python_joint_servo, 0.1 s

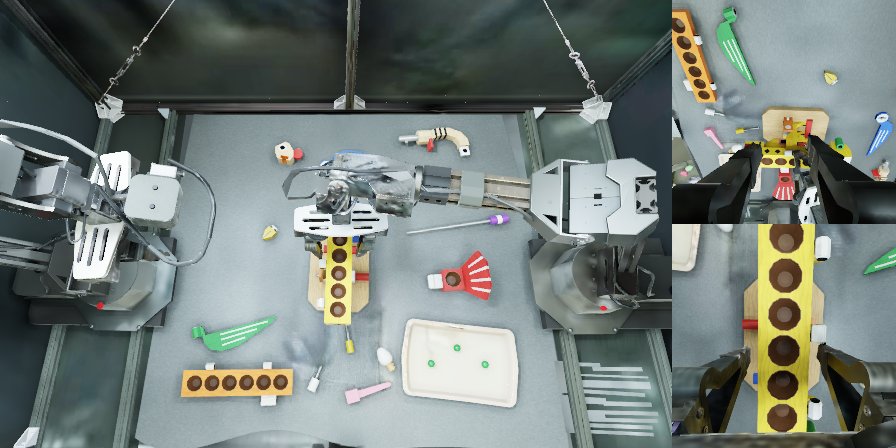R joints -11 30 -24 15 85 78, 30 27 137, -23 1 -97, 0 100 1, 59. L joints 0 -38 18 0 92 -1, 3 272 314, -1 -31 -95, 100 0 -1, 32. Camera -146 29 828, 32 1 -95, 1 -100 0
right.servo_j([-0.200, 0.524, -0.413, 0.253, 1.490, 1.369])
right.gripper.move(0.059)
left.servo_j([-0.003, -0.672, 0.322, -0.003, 1.601, -0.021])
left.gripper.move(0.032)

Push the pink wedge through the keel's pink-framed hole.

right.servo_j([-0.220, 0.523, -0.458, 0.246, 1.543, 1.380])
right.gripper.move(0.060)
